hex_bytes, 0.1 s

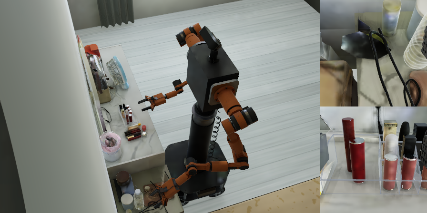R -147 1734 1504, -92 12 -37, -37 0 93, 70. L -43 1775 788, -69 68 -24, -30 3 95, 72. Base. Camera 1839, 0 76 66, 100 0 0

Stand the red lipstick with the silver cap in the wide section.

83E8127AC8067FA805011800800800800800800020800800800
